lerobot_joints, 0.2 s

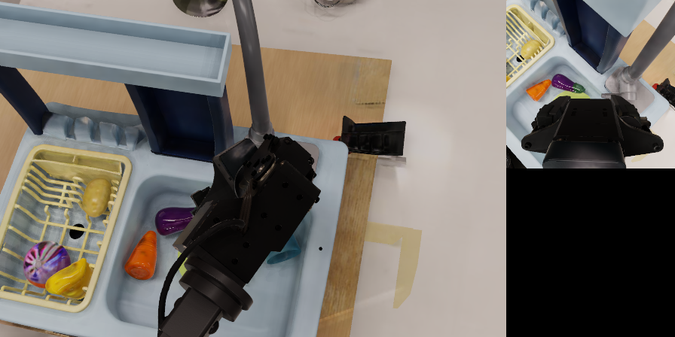R joints -20 -19 21 24 80 -71, 248 -27 224, 25 28 -93, 74 -67 0, 42. Camera 74 -84 783, 33 8 -94, 24 -97 0
{"j1.pos": -20.2, "j2.pos": -18.7, "j3.pos": 20.9, "j4.pos": 24.4, "j5.pos": 79.5, "j6.pos": -70.7, "grip.pos": 100}

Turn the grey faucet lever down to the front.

{"j1.pos": -21.0, "j2.pos": -18.8, "j3.pos": 20.6, "j4.pos": 24.0, "j5.pos": 80.2, "j6.pos": -70.2, "grip.pos": 100}
